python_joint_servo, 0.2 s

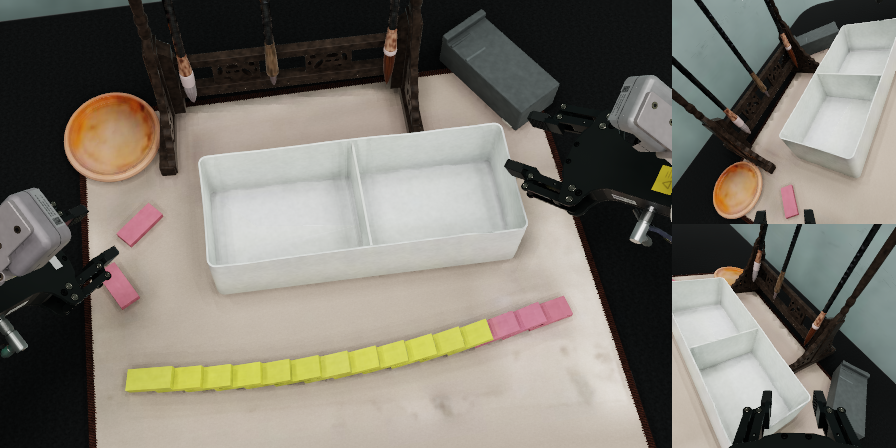R joints 21 48 -29 -86 23 4 34, 541 -188 136, 63 67 -40, 78 -56 29, 41. L joints -20 54 33 -96 -16 18 -30, 511 204 116, 61 -55 -57, -78 -51 -36, 37. Camera 161 35 804, 44 -6 -90, -13 -99 0
right.servo_j([0.369, 0.829, -0.509, -1.496, 0.406, 0.070, 0.598])
right.gripper.move(0.041)
left.servo_j([-0.355, 0.942, 0.579, -1.684, -0.277, 0.314, -0.528])
left.gripper.move(0.037)

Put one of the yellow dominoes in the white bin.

right.servo_j([0.454, 0.837, -0.547, -1.457, 0.404, 0.101, 0.736])
right.gripper.move(0.040)
left.servo_j([-0.449, 0.972, 0.642, -1.699, -0.221, 0.391, -0.673])
left.gripper.move(0.036)
